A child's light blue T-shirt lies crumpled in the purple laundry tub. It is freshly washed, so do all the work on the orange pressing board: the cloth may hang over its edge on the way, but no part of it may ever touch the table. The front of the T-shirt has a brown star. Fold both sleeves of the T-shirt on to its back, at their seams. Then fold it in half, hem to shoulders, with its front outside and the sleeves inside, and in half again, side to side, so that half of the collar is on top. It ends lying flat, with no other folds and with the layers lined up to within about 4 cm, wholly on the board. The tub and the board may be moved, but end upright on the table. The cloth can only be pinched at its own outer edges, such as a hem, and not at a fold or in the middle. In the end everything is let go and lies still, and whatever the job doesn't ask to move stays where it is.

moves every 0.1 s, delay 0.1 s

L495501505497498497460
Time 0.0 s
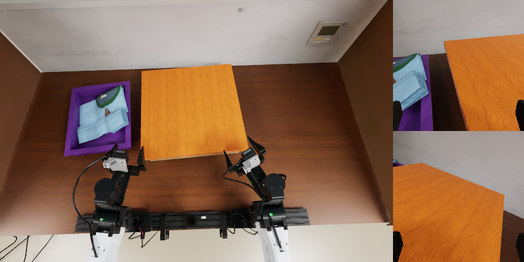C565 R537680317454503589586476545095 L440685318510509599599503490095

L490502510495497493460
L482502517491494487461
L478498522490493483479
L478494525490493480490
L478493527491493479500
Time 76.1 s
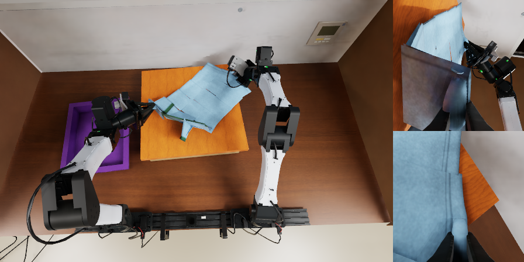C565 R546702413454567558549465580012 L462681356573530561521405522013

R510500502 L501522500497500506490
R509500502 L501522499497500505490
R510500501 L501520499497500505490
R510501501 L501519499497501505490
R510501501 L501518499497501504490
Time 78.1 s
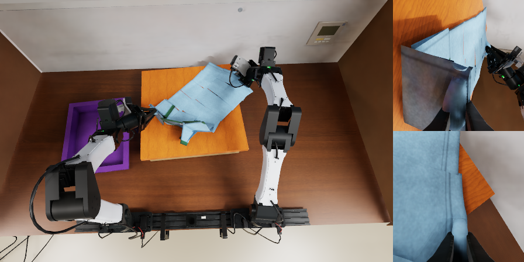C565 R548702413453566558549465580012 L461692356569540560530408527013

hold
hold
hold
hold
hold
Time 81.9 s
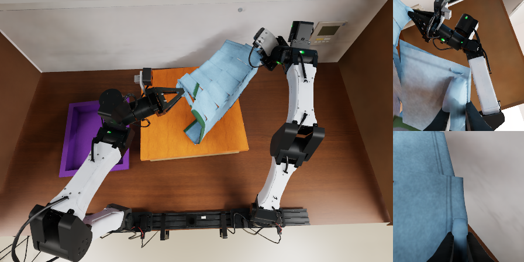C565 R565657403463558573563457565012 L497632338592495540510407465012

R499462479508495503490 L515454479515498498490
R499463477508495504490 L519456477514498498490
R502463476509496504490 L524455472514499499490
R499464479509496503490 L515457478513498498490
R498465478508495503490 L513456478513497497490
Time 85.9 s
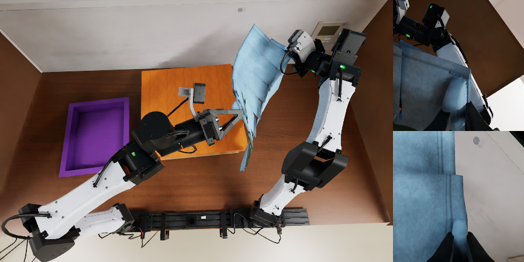C565 R580640386458541581564450559011 L529609308593489535512419442012

R501503502
R501502501
R501502501
R501503502
R501502501
R501502501
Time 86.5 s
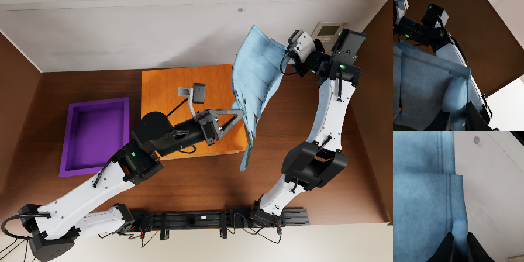C565 R580640387458542581564450559011 L529609308593488535511419442012

hold
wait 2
R499504502 L495506505
R498507503 L490511509
R495513505 L483519513499500501490
R492516507 L478527519498500502490
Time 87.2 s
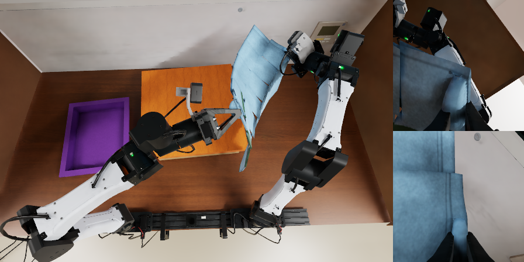C565 R581643387458542581564451559011 L527610309593488536512420442012

R489517507 L477532520497500503490
R488516507500500501490 L477533519497502502490
R488515507 L477533517496503502490
R488515507 L476534517496503502490
R490511505 L481529512496503501490
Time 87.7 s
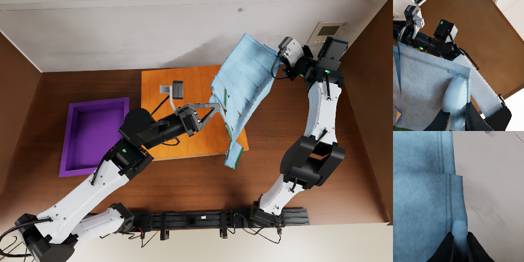C565 R576652392457542580564451559011 L515621320591490540516419443012

R490512506 L481530512495503501490
R489513508 L479531514495503501490
R490513507 L480530514495503501490
R489517508499501501490 L480532514494503501490
R489519510 L479535515493503501490
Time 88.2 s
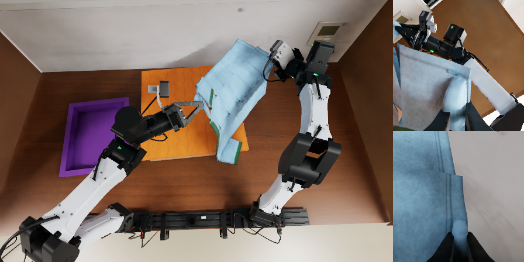C565 R572657394457541581564451559011 L506628326590490542517419444012

R489519509498501501490 L481535515492502501490
R488521510497500501490 L481539517491502501490
R488520511 L480542519491502501490
R489518510 L481541519490501501490
R488520510498501501490 L480543519489501501490
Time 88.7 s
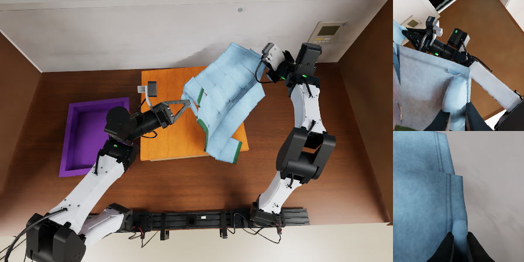C565 R567665399456542580564452560011 L496638334589491544518417447012

R487521511 L478542519490501501490
R488519510 L480540517490501501490
R485523511497500500490 L480542517488501501490
R484524514496500500490 L478542517488500500490
R485521514497500500490 L478540516488500500490
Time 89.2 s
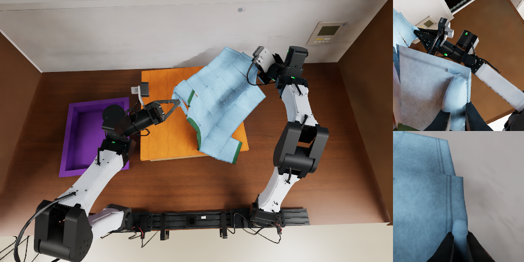C565 R561674403455544578565456562011 L487648341588494547520414452012

R484517517498500499490 L478542516486500500490
R483512520499500499490 L476542517485499499490
R484507519500500498490 L478539515486499499490
R483510519498500498490 L477542515485499499490
R483511520497501498490 L477543515484499499490
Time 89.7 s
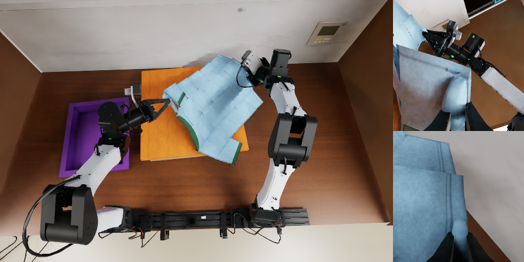C565 R553686408454550573563460566011 L478659348586501551522409464012

R485509519498501498490 L478541514485499499490
R485511517498501497490 L478541514483498499490
R485512517497501496490 L477541515483498499490
R488508516498501497490 L479535514486498499490
R488508516498501496490 L479533516486498500490
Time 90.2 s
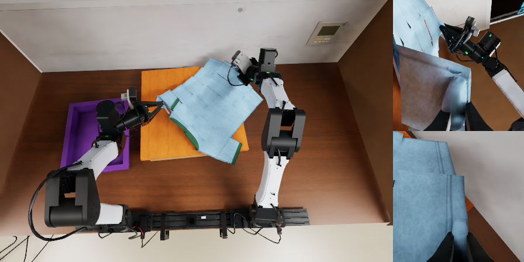C565 R546694414456557569562464570012 L470674354583512554524404485012

R489507515498501496490 L479530516485498501490
R491504513499501496490 L481526515488498502490
R491503511499500496490 L483523513490498502490
R493501510500500496490 L485521512491498502490
R494499510500500496490 L486521512491498502490
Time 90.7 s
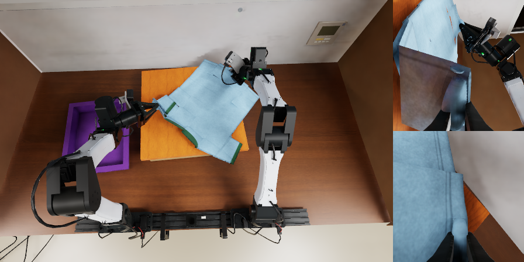C565 R542700417458563565561467572012 L464684358581524554526404505012

R495499509500500496490 L486520511492498502490
R496497508501500497490 L488517510494498502490
R496496507502499497490 L488515510495498502490
R497496506502499497490 L489515509494498501490
R496497506502499497490 L489515509494497501490
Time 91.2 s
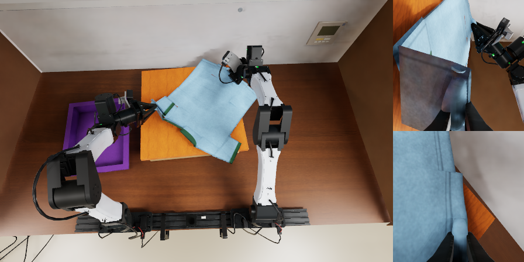C565 R540702419460566563561467572012 L462688360580531552528405513012

R496497506501499497490 L489516508493497501490
R496498506501499497490 L489516508493497501490
R497498505501499497490 L489514508495498501490
R498498504502499497490 L491511507497498500490
R499498503502499498490 L492510505
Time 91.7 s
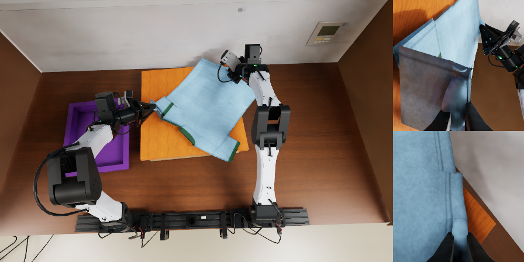C565 R540702420461567563560467573012 L460690361578535551530406519012

R499498503502499498490 L493509504
R499498503502499498490 L493509504497499500490
R499498503502498498490 L493510504497499500490
R499498503502499498490 L494508504
R499498502 L497504502
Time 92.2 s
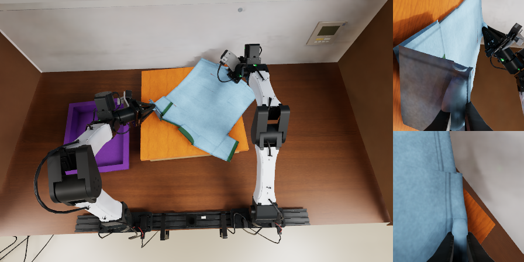C565 R539702420462567563560466573012 L459692362578536551530407521012

R499499501
hold
hold
hold
hold
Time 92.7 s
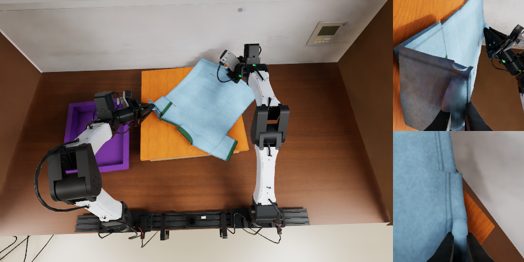C565 R539702420462567563559465573012 L459692362578536551530407521012

R498499502501500499490 L497501502
R497499503502501499490 L494502504
R497499503 L495502503
R496500502502501499490 L496502502500502499490
R497502501 L496503502
R497503501501501498490 L494503504
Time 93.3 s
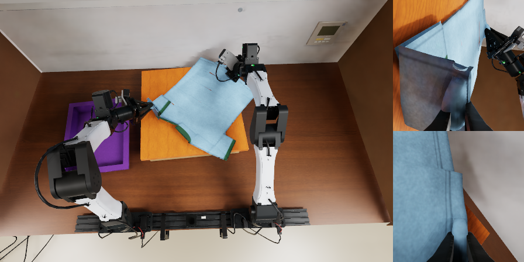C565 R538701422463566566559461571012 L456692364578536551530407521012

R497505500501501498490 L494503503
R497505500501502498490 L495504503500502500490
R498508498 L497504501
R500508496 L499504500
R501506496 L500504499
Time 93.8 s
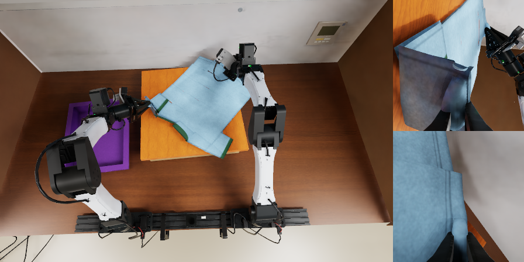C565 R536700423466564569558457569012 L454692366579535550530406520012

R502506496 L501504498
R502506496 L501504498
R501506496 L501504499
R501504497 L500504499
R501501498 L500504499
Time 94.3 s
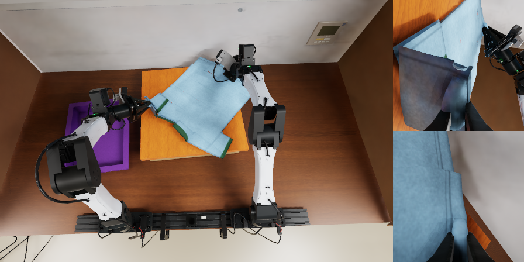C565 R536702423466565568558458569012 L454692366579535550529406519012

R501500498 L500504499
R501500498 L500504499
R500499498 L500503499
R500499498 L500503499
R500499498 L500503499
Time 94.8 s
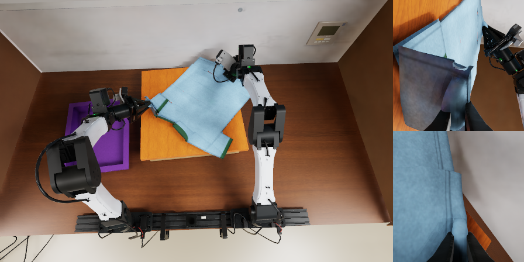C565 R536702423466565568559458569012 L454692366580535549529406519012

R500499498 L500503499
R500499498 L500503499
L500503499
L500503499
L500503499
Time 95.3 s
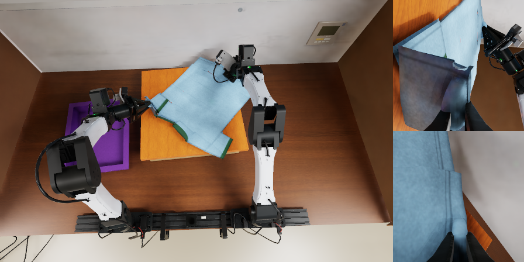C565 R536702423466565568559458569012 L454692366580535549529406519012

L500503499
L500503499
L500502499
L500502499
L500502499
L500502499
L500502499
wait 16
L495500498500499501525
L490499496500499501525
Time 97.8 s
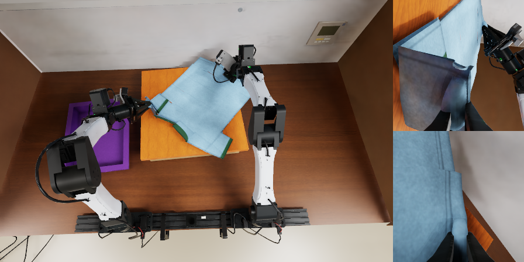C565 R536702422466565568559458569012 L454693365580535549529406520014

L484492493501500501517
L482475494505501500500
L488455496509504502500
L495435499513506504500
L499426504518507505500
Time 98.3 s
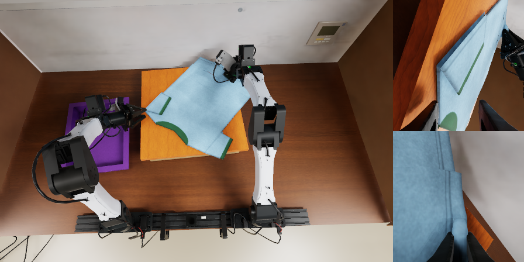C565 R536702422466565568559458569012 L448699359578544545529412537035

L500418504521510511500
L501419500520512516500
L514434497522514520500
L527448494525514522500
L530461492521512517500
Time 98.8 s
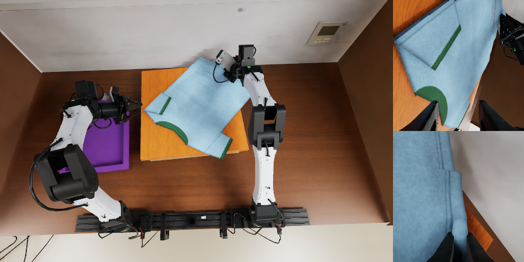C565 R536702422466565568559458569012 L448684356575554538545416529035

L535468490518510514500
L537474488515509512500
L544477485513509512500
L532475490512506508500
L531475490512505507500
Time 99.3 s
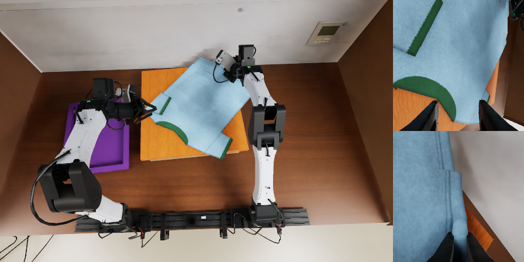C565 R536702422466565568559458569012 L464682350569564533565425510035

L534475489512505508500
L543476485513507509500
L532474490512504505500
L529476490512504505500
L533478489513504507500
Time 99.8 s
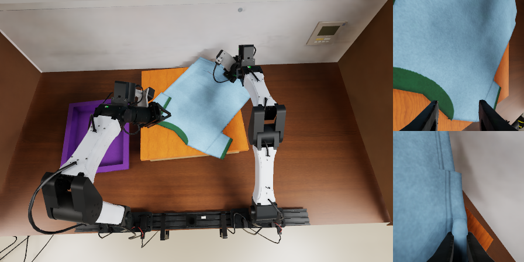C565 R536702422466565568559458569012 L474683345563570533575433500035

L541479485514507508500
L542479484516507508500
L539480486516506508500
L538482486516505507500
L538482487516505506500
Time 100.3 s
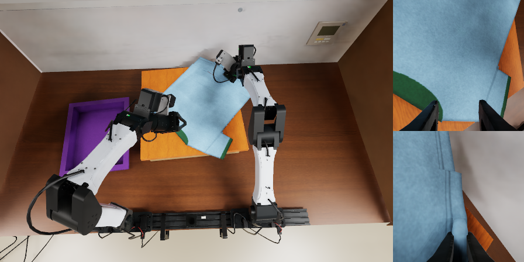C565 R536702422466565568559458569012 L491686337555577533584448482035

L538482486516505506500
L539482486516505505500
L528480492513502502500
L528482492512502501500
L533485491513502501500
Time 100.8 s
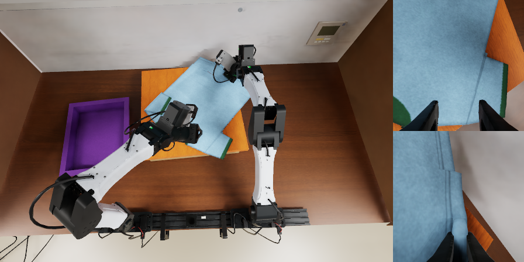C565 R536702422466565568559458569012 L503687331548578539587462468035

L542488485514505502500
L530490489510503501500
L529491491510502501500
L534490491512503500500
L543492485513505501500
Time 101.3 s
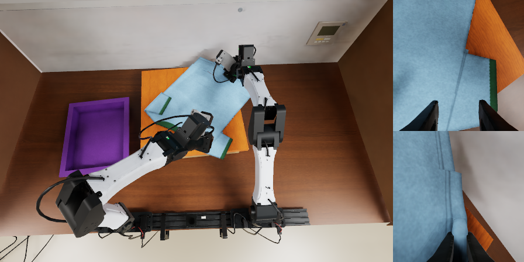C565 R536702422466565568559458569012 L516690325546577545586474457035

L532490489510503500500
L529493494509502498500
L530493498509501496500
L531497495508502497500
L528499493506503498500
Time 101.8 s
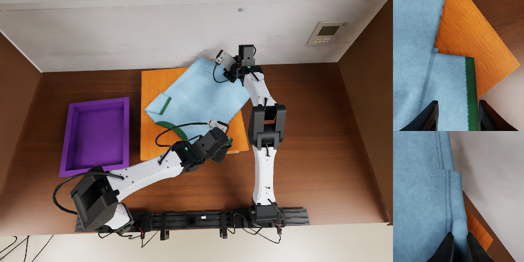C565 R536702422466565568559458569012 L525695322543575550586483451035

L522492496505502496500
L517490499505501494500
L515489501504501493500
L513493500503501494500
L512495499502502495500
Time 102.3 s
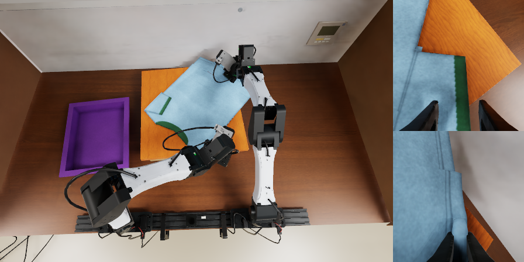C565 R536702422466565568559458569012 L529701321542574552586486450035

L512493499502502495500
L512492500502502495500
L513491500502502494500
L513491500502502494500
L511489500502502494500
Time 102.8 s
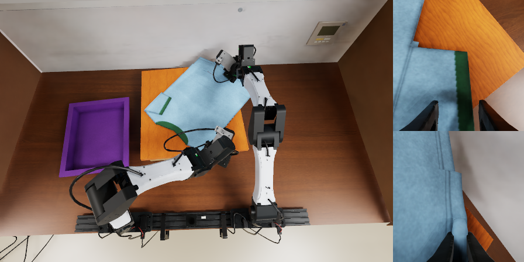C565 R536702422466565568559458569012 L530704322543574552585486450035

L510489499501502495500
L509489498501502495500
L509489498501501495500
L509489498500501495500
L509489498500501496500
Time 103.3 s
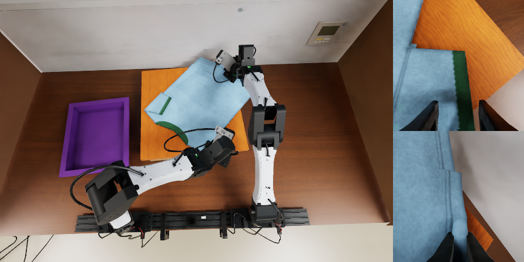C565 R536702422466565568559458569012 L530704322543573553585486449035

L509489498500501496500
L509489498500501496500
L509489499500501496500
L508489499500501496500
L507490500501501496500
L505491501501501497500
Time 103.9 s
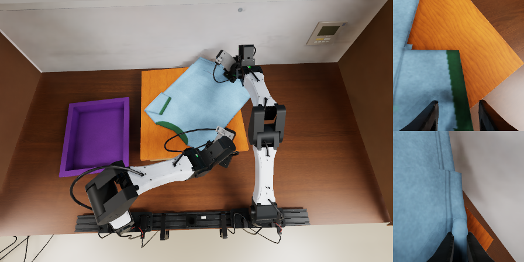C565 R536702422466565568559458569012 L531703321545573552584484449035

L503492501
L502494501
L500495501
L500497501
L500497501
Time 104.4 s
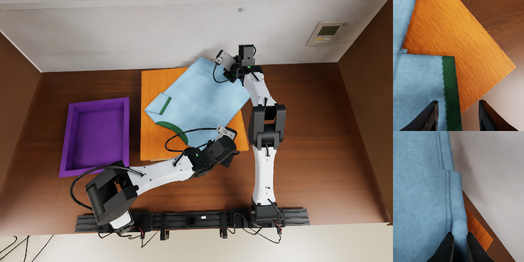C565 R536702422466565568559458569012 L532702321546572552584483448035

L500497501
L500497501
L500497501
L500497500
L500497500
L500497500
L500497501
L500498500
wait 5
L501502502500496500500
L503503504500493500500
L505504506501490500500
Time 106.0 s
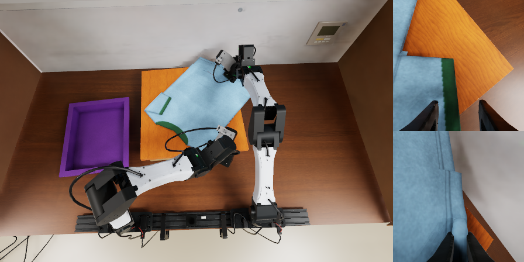C565 R536702422466565568559458569012 L533701322547571553584483449035

L504509507500489501500
L500519506499491503500
L496527505498494504500
L495527503498496505500
L495527501498497505500
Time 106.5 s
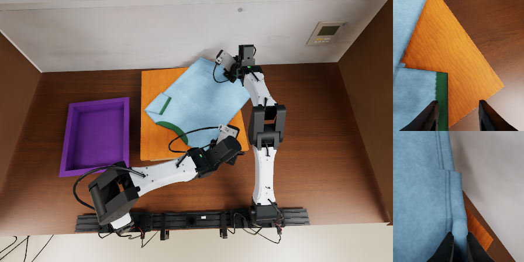C565 R536702422466565568559458569012 L535698323546567558587480454035

L494531501497497506500
L494531500497498506500
L493533499497498506500
L492534499497498506500
L491535498497498506500
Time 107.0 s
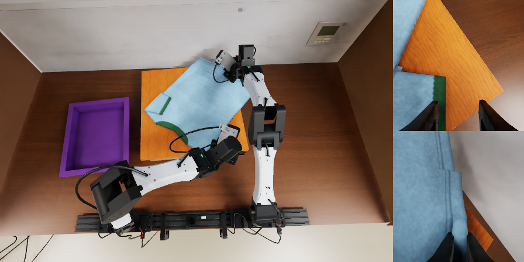C565 R536702422466565568559458569012 L536698324546566559587479455035

L489536497496498507500
L489534497496498508500
L490532497496498507500
L490532498496498507500
L490532498496498507500
